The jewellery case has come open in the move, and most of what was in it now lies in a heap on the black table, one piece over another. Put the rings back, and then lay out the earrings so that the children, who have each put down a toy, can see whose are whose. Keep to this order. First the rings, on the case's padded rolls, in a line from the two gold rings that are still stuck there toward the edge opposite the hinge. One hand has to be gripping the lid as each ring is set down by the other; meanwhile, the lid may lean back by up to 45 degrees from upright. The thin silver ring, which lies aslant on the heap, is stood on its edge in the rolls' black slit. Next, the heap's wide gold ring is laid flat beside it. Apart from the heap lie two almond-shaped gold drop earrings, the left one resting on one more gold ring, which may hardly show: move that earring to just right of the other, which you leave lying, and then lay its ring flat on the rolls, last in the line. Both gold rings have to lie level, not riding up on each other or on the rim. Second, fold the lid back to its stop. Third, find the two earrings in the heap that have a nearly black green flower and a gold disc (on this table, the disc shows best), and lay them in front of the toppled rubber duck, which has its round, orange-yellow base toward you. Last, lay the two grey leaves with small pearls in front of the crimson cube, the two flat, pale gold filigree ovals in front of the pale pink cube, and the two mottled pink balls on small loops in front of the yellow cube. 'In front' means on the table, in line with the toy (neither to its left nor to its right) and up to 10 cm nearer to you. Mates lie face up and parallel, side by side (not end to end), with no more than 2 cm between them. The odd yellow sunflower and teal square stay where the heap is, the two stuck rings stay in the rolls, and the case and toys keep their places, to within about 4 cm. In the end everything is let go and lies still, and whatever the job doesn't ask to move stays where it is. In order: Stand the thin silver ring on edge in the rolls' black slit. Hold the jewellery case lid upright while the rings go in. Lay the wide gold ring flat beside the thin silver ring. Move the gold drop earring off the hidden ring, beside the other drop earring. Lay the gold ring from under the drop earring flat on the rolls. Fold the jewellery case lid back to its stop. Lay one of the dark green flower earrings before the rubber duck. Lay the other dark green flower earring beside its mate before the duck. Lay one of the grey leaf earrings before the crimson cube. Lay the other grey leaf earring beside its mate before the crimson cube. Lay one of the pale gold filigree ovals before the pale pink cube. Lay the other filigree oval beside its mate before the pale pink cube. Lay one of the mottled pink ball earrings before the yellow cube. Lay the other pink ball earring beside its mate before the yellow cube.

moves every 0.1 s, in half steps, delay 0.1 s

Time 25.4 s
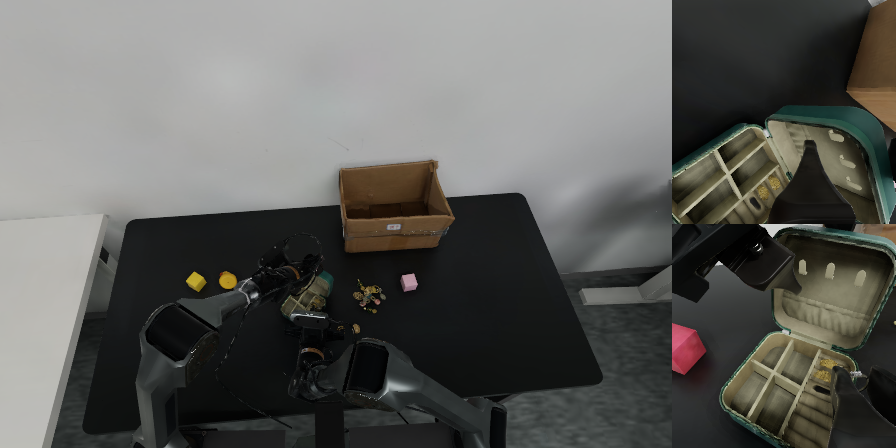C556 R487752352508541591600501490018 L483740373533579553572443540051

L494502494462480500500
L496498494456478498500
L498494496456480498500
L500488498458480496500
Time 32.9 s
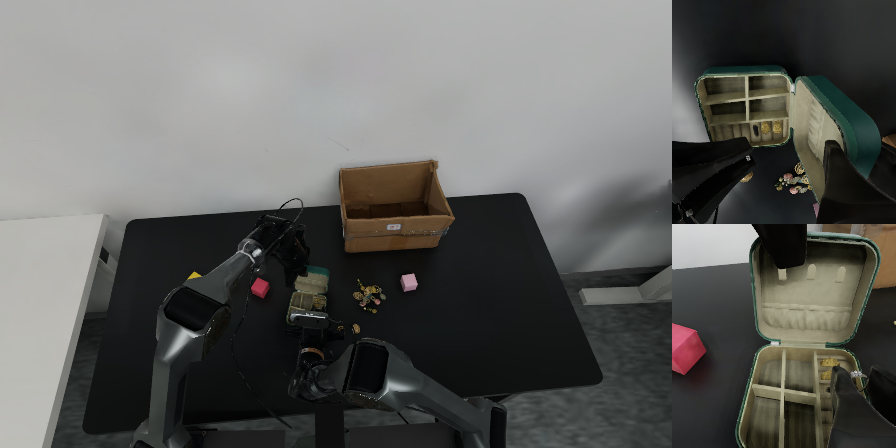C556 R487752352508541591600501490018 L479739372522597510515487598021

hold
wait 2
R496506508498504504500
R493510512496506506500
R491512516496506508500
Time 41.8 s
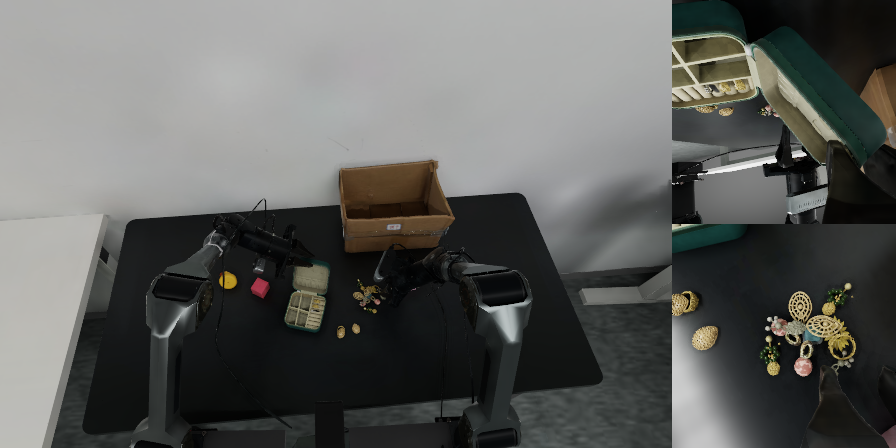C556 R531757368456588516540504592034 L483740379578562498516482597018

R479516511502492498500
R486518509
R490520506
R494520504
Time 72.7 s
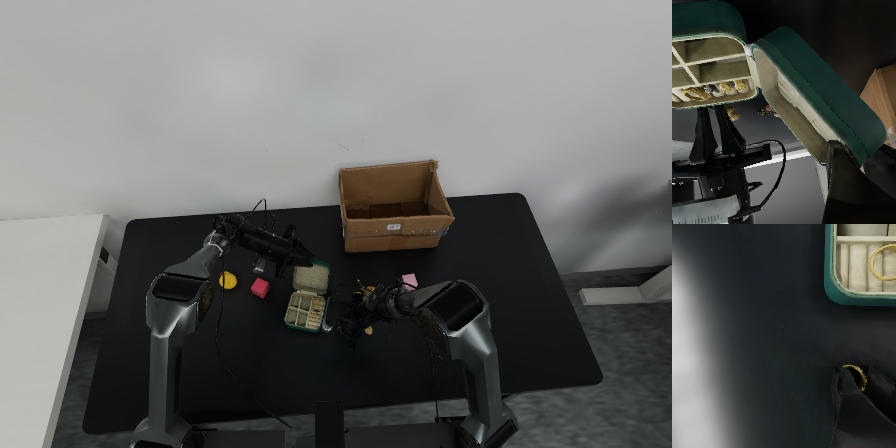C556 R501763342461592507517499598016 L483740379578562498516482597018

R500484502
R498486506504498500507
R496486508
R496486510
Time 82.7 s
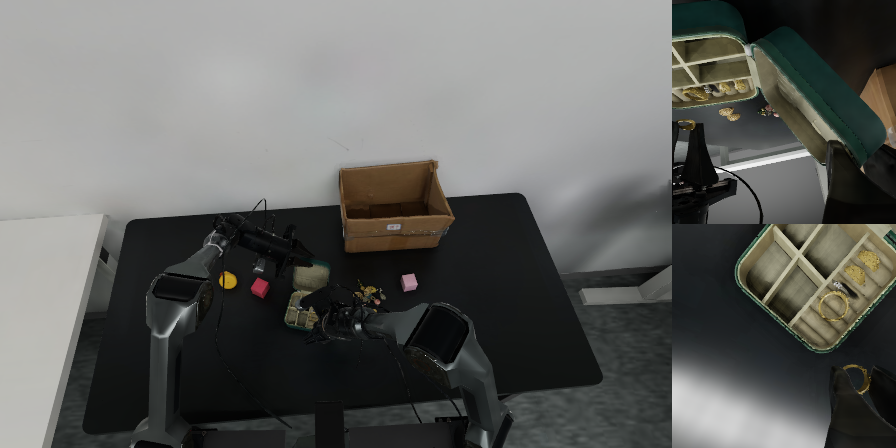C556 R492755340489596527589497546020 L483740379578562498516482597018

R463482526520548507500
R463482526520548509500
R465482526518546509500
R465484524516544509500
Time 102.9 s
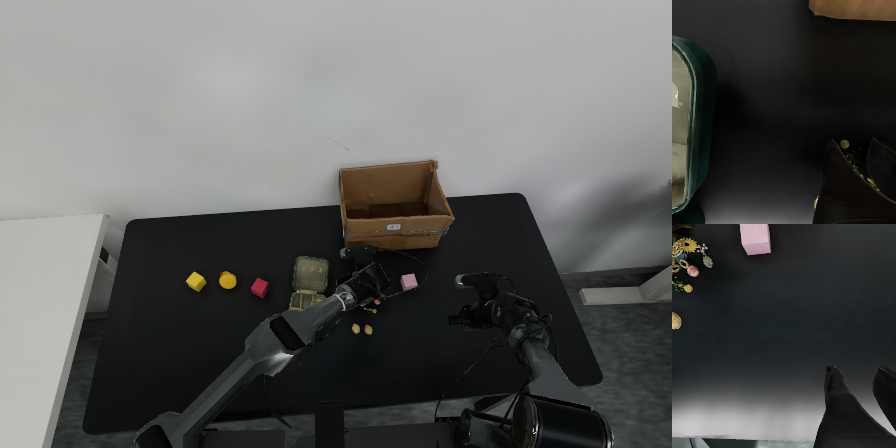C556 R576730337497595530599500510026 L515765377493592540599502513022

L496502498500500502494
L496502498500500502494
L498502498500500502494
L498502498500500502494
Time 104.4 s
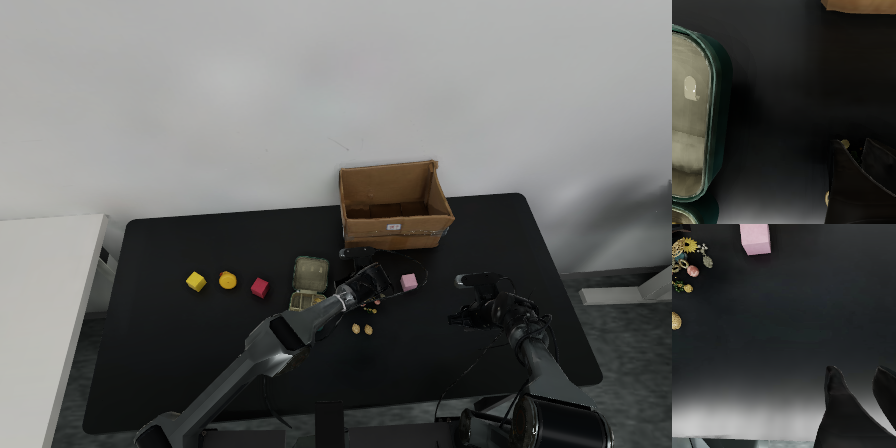C556 R576730337497595530599500510026 L513764375488592537599506514016

L450430504502476492500
L440440505504470490500
L431450511507466488500
L431452513511466488500
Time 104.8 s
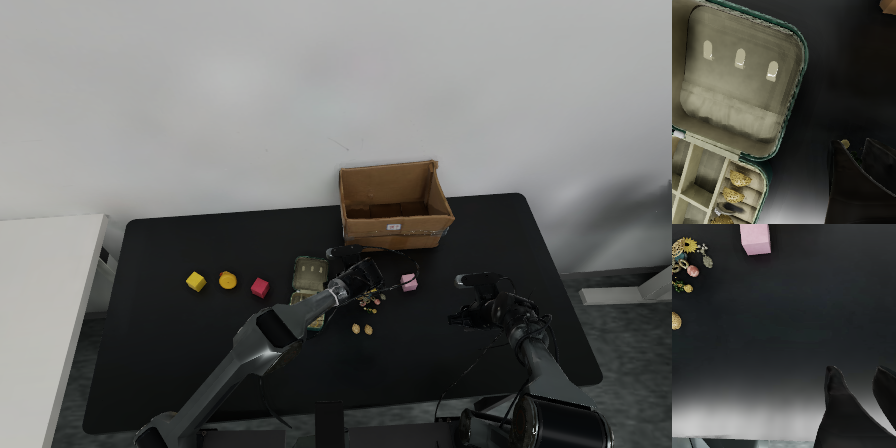C556 R576730337497595530599500510026 L502758371481593532596510526016

L435454513511466486500
L435458513511468486500
L433464513511466488500
L433468515511468488500
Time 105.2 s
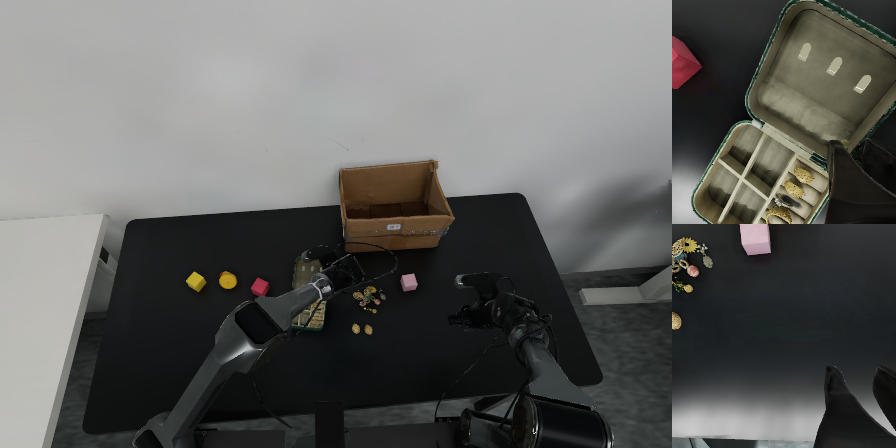C556 R576730337497595530599500510026 L489755369475593528589510545016

L431472513511466488500
L429472513511466488500
L431474513511468488500
L431474513511468488500
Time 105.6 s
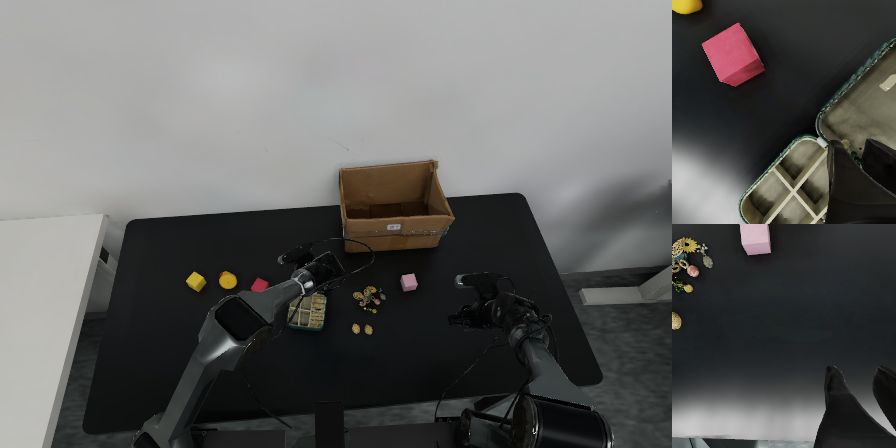C556 R576730337497595530599500510026 L475754368471593524579509561016

L429476511510466490500
L431476513510468490500
L429476513510468490500
L427478513510466490500
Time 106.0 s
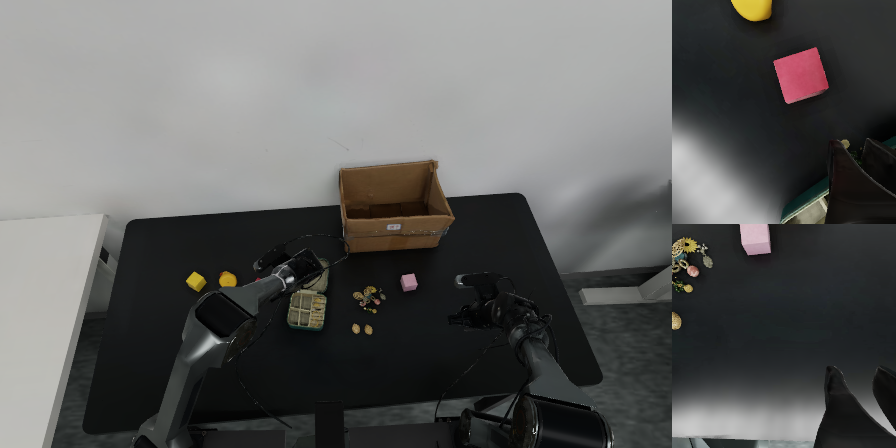C556 R576730337497595530599500510026 L461753366467593518566509575016

L429478511510468490500
L429482511510466490500
L427486511510466490500
L433488511510466490500
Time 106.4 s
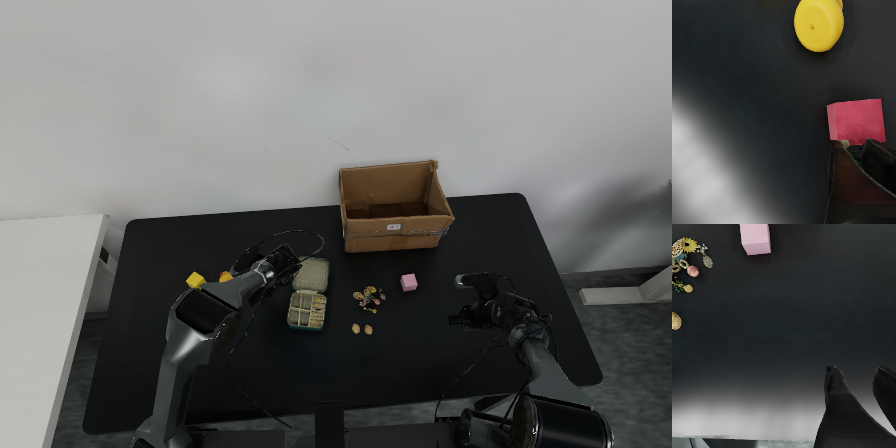C556 R576730337497595530599500510026 L447753364464593511550509586016

L433494511510466490500
L433502511510466490500
L436504509510466490500
L439510511510468492500
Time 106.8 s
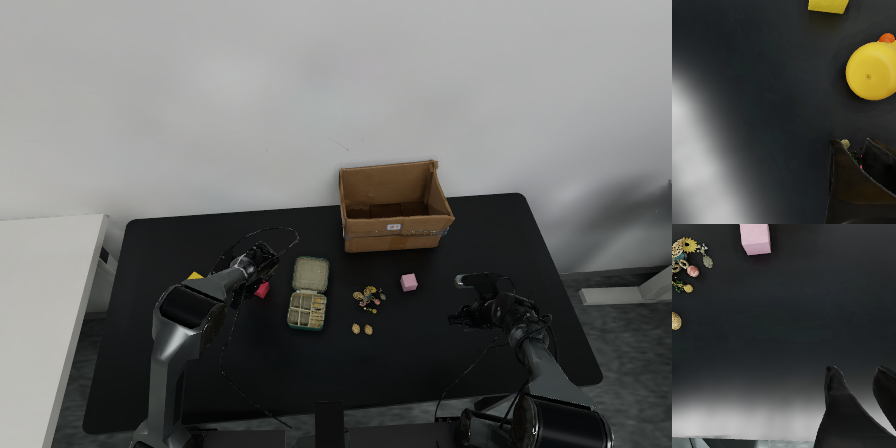C556 R576730337497595530599500510026 L434755362463593505533509594016

L447510512510470492500
L455512514510474492500
L465512512510480492500
L477516513508486494500
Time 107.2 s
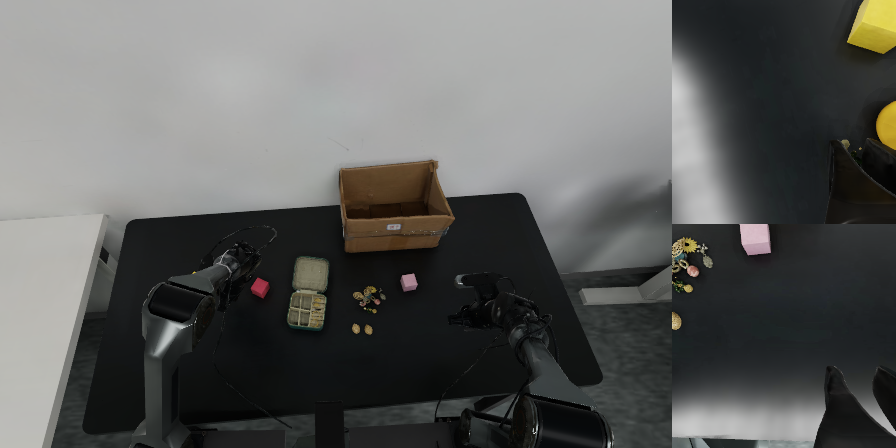C556 R576730337497595530599500510026 L424757361463593500518507598016

L487518515508490494500
L491518516508492494500
L495510518508494494500
L499508518510496496500
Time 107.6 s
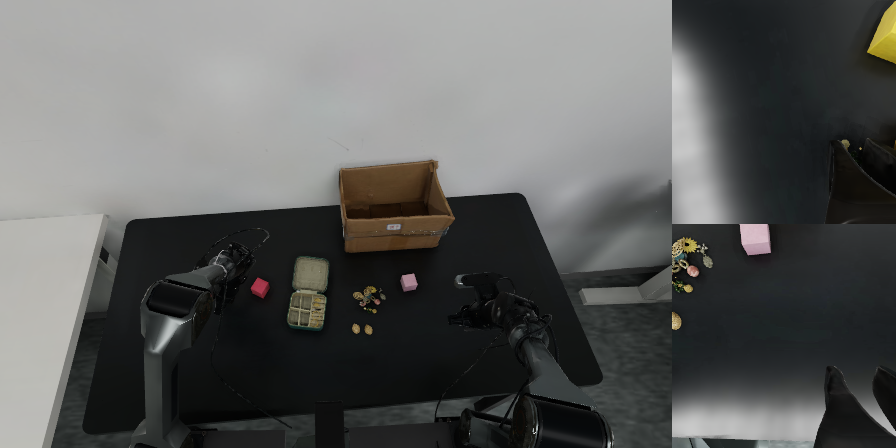C556 R576730337497595530599500510026 L421760361464593498513507599016

L501508518510498496500
L503512518508498496500
L503512520508500496500
L503510520508500496500
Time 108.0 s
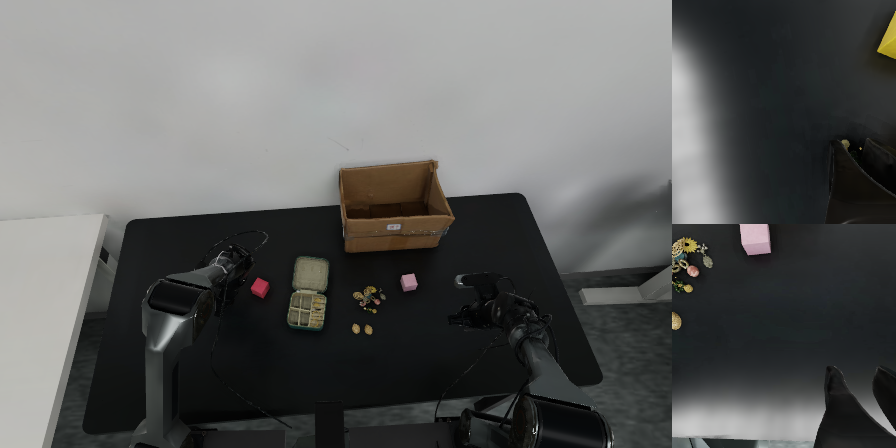C556 R576730337497595530599500510026 L421763360464593497511507599016

L505502522510500496500
L505498522510500496500
L503496522510500496514
L503496520508500496507
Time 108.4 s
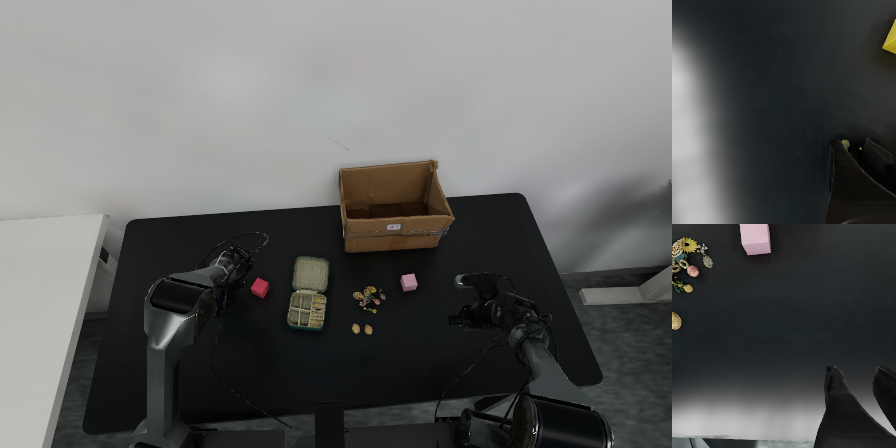C556 R576730337497595530599500510026 L421765360464593497511507599019

L503496520508500496500
L505496520508500494500
L505496518508500494500
L505496518508500496500
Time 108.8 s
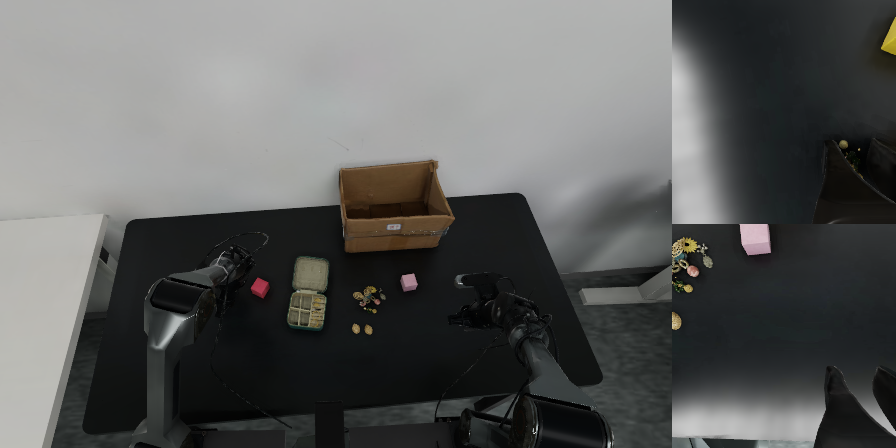C556 R576730337497595530599500510026 L421765360464593498511507599024

L503496514506500496500
L503496512
L502496510
L502496506
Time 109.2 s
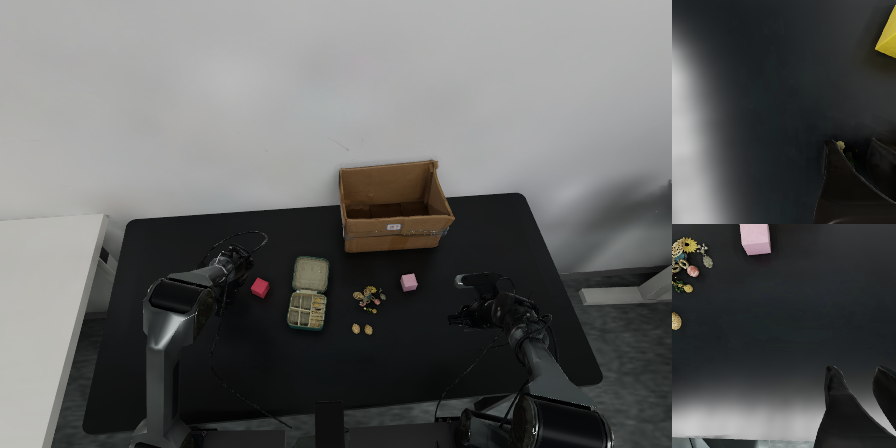C556 R576730337497595530599500510026 L421765362465594500511504599024

L502496502
hold
hold
hold
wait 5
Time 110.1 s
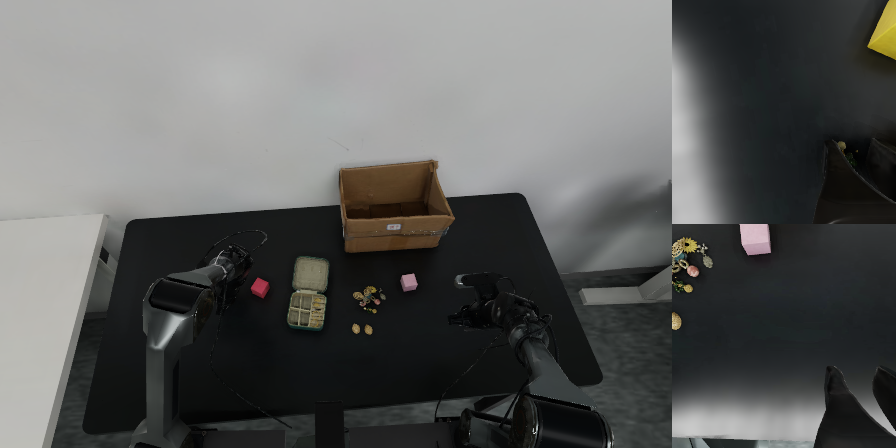C556 R576730337497595530599500510026 L421765363466594501511503599024

hold
hold
hold
L500488500
L500478500
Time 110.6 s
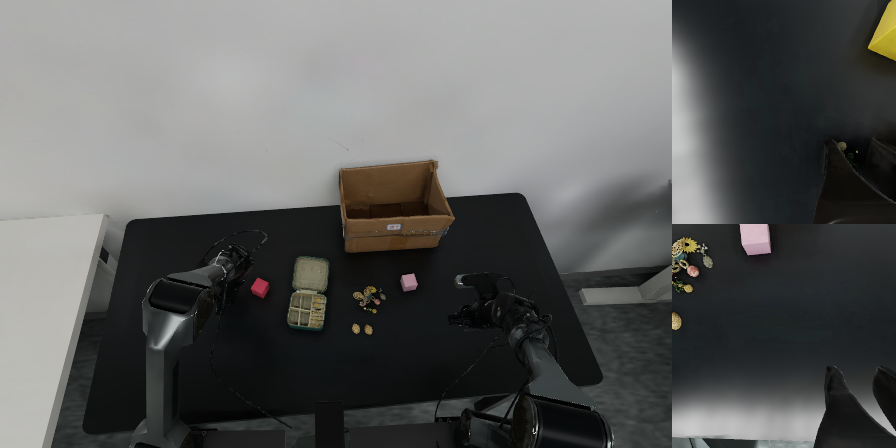C556 R576730337497595530599500510026 L421764363466594501511503599024

L506458500496516498500
L514444501490532494500
L524456499486544491506
L532472497486548489506
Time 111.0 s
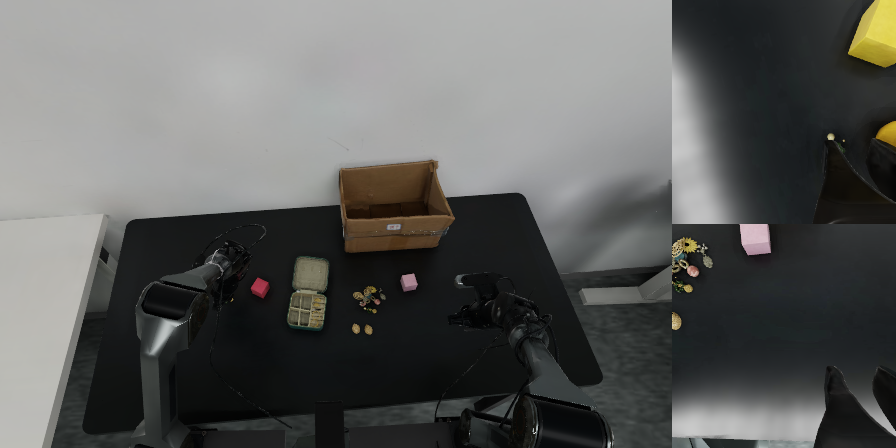C556 R576730337497595530599500510026 L422757363468595502520505598025

L538484496486550491500
L546486496486552491500
L552486494488552491500
L556484497490552490500
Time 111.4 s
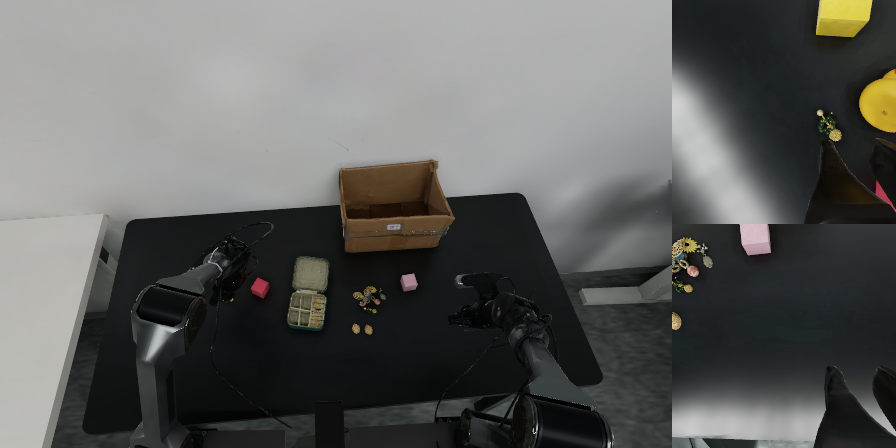C556 R576730337497595530599500510026 L428754363474596502546510588029

L558484497490552490500
L560484497490552492500
L562488497492552492500
L562490497492552492500
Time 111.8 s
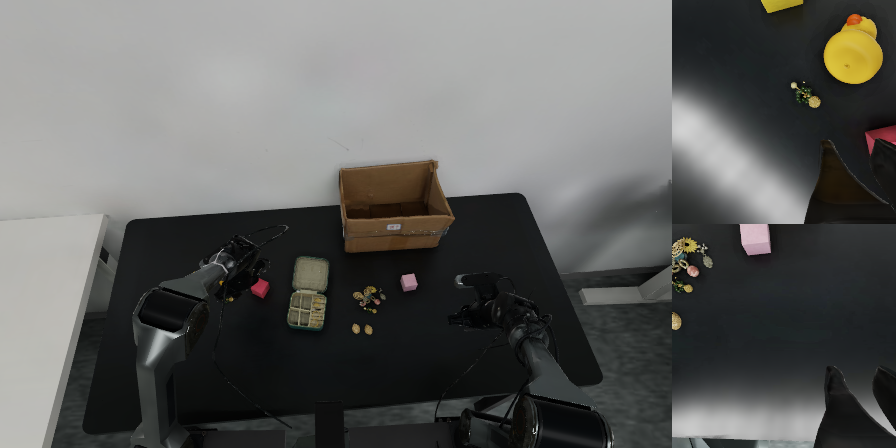C556 R576730337497595530599500510026 L435751362480598503566512574029

L562494497492552492500
L562496499494554492500
L562498497494554492500
L562502497494552492500
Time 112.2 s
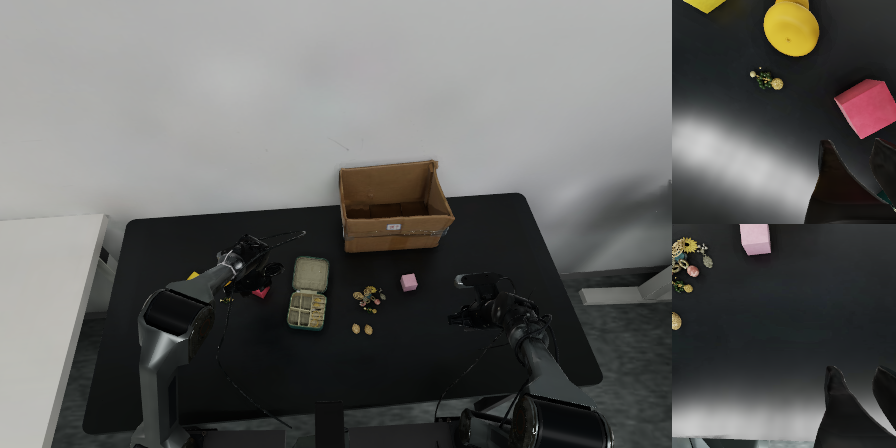C556 R576730337497595530599500510026 L446750362486599504587510548029

L562502499496552492500
L562506497496552492500
L562508495496554492500
L562510495496554492500
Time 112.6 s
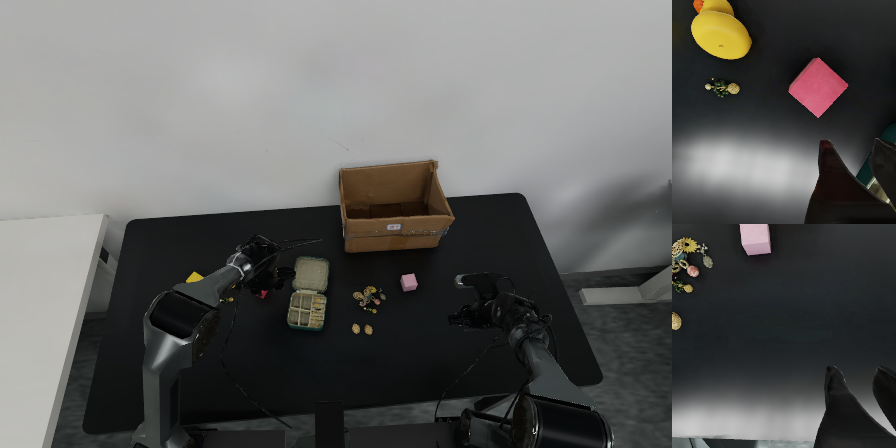C556 R576730337497595530599500510026 L454749362492600504597507525029

L562510497496554492500
L562512497496552492500
L564512497498552492500
L562510495498552492500
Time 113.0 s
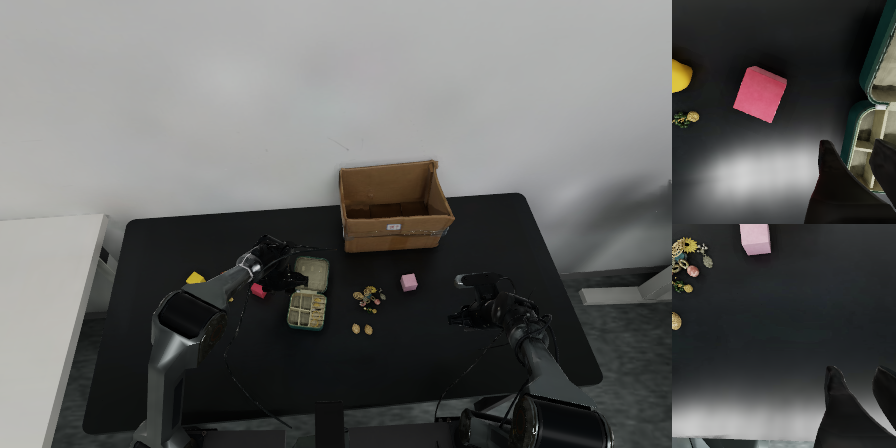C556 R576730337497595530599500510026 L464749361499600504600502492029

L562510495498554492500
L562510495498554494500
L562510493500552494500
L562510493500552494500
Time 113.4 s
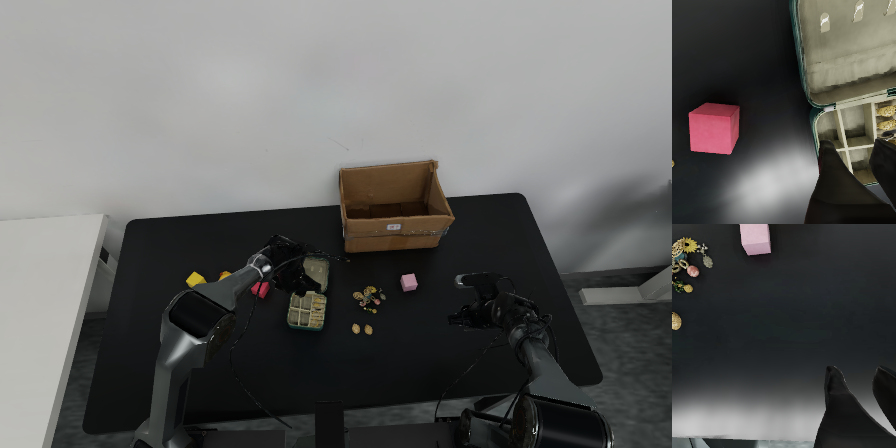C556 R576730337497595530599500510026 L474749361504600503593497464029

L560512493500552492500
L560512493500552492500
L560512493502552492500
L562510493502552492500
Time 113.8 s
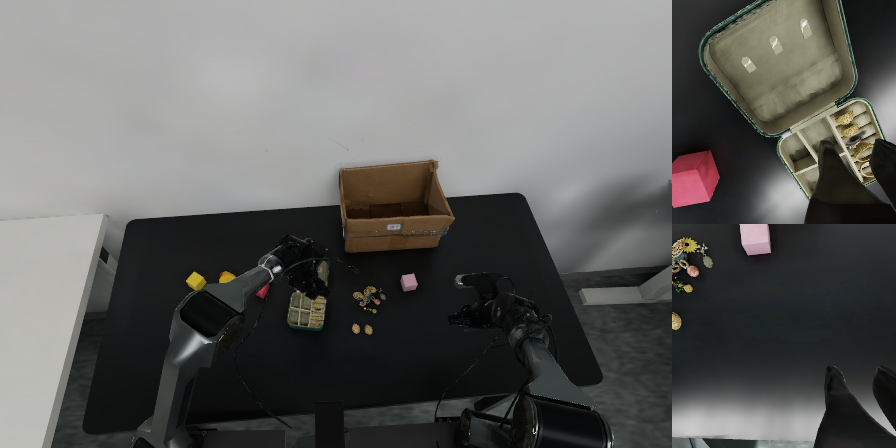C556 R576730337497595530599500510026 L483749361510599502579493439029

L562510493502552492500
L562512491502552492500
L562514491502552492500
L562514491502552492500
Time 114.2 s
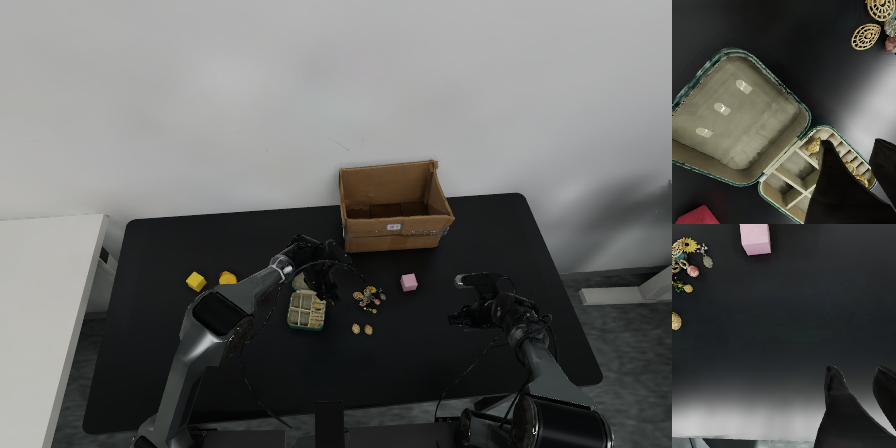C556 R576730337497595530599500510026 L492749361515599500558491419029

L562514491504552492500
L560516491504552492500
L561516489504550492500
L561518489504550492500
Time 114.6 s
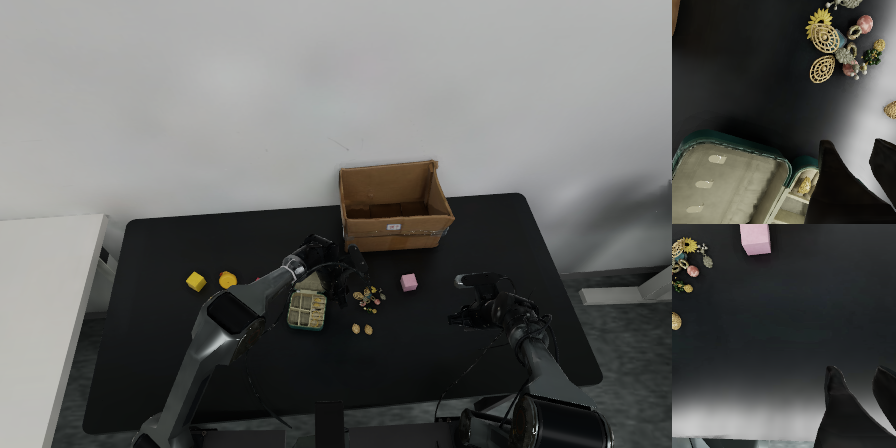C556 R576730337497595530599500510026 L502750360520598498532491406029

L561520489504550490500
L557522489504548490500
L541520488504534494500
L533522487504530494500
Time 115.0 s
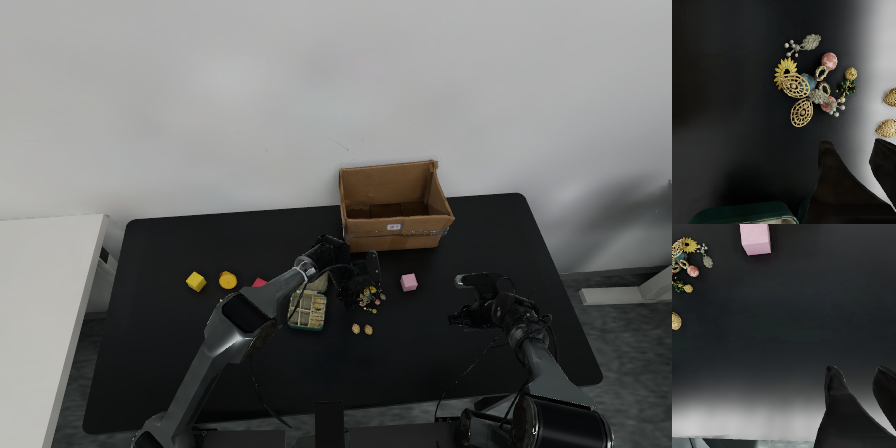C556 R576730337497595530599500510026 L511752360524597495506493400029

L531522489502528494500
L530520491502528494500
L524518491502522496500
L521520489502520496500
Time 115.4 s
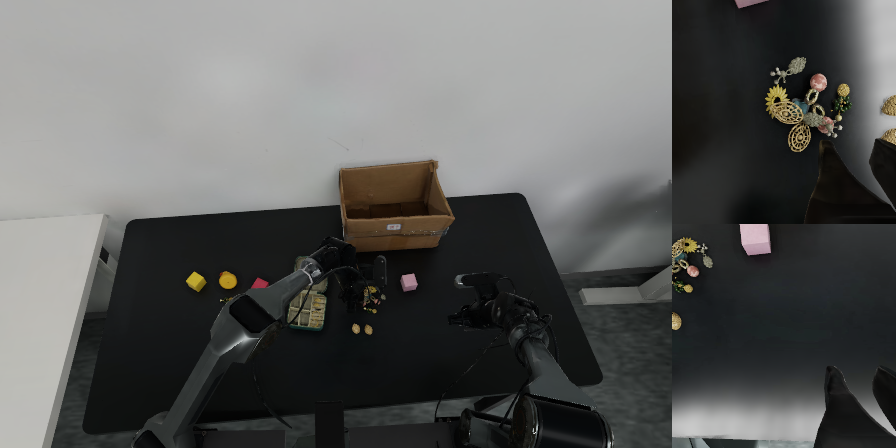C556 R576730337497595530599500510026 L514754359526596493493495400029

L519522489502520496500
L518524491502522494500
L520524493504524494500
L518520493502518494500
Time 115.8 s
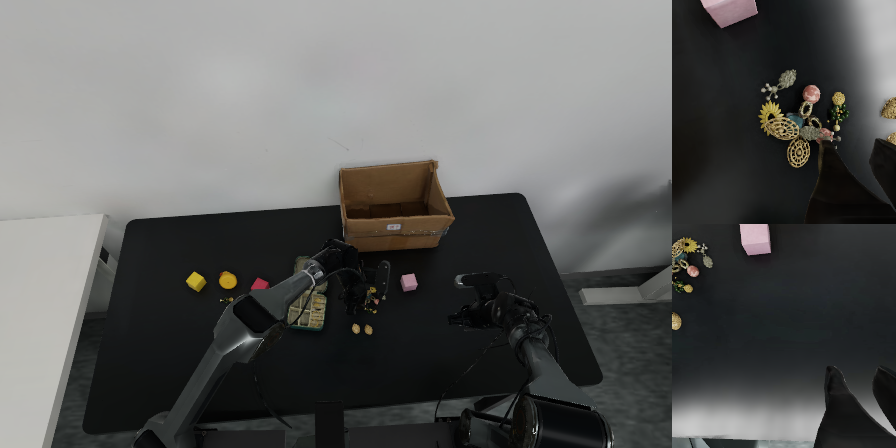C556 R576730337497595530599500510026 L516756358527596491480497402029

L514514495502510496500
L510512494
L508510496
L508510494
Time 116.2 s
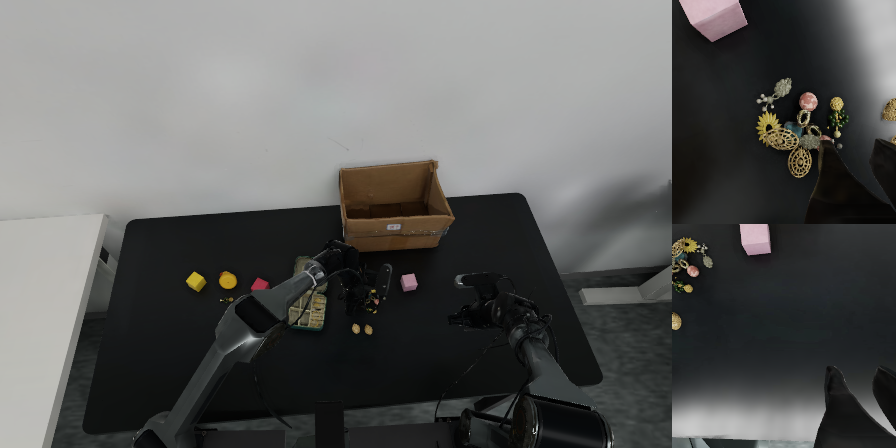C556 R576730337497595530599500510026 L517757358528596490475498403029

L508510494
L506510496
L504510498
L500506500
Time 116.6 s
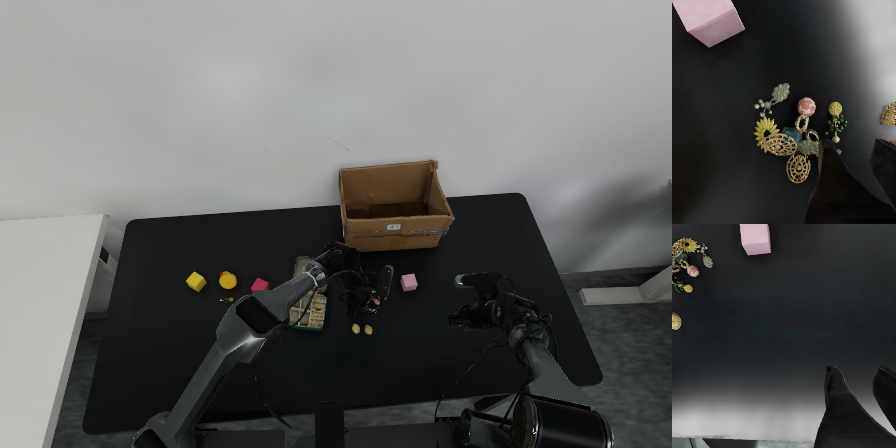C556 R576730337497595530599500510026 L518758357528595490474498403029

hold
hold
hold
hold
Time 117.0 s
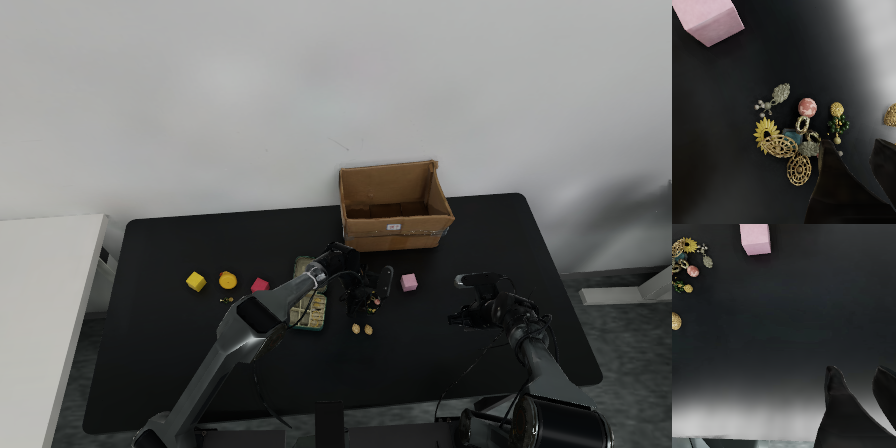C556 R576730337497595530599500510026 L518758357528595490474498403029

L508508496498512498500
L516516493498524496500
L518518491498528496500
L516516491496524496500
L512510491496516498500
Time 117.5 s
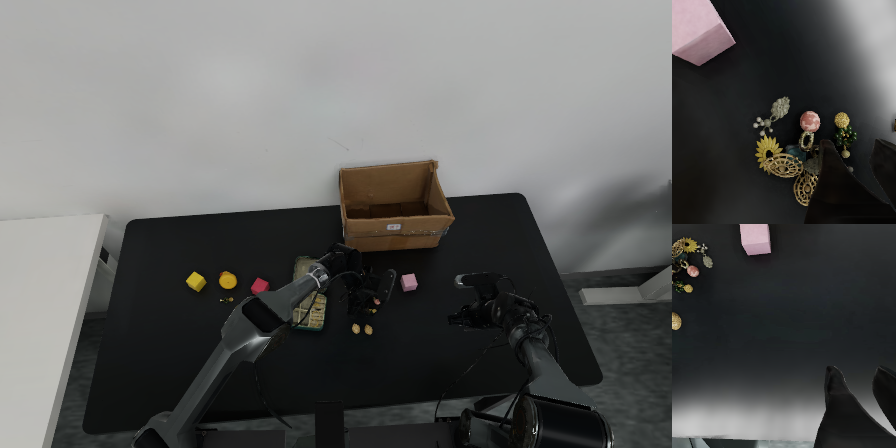C556 R576730337497595530599500510026 L521762357530595487464499407029

L508508492498510498500
L506508492
L508510494
L506510496
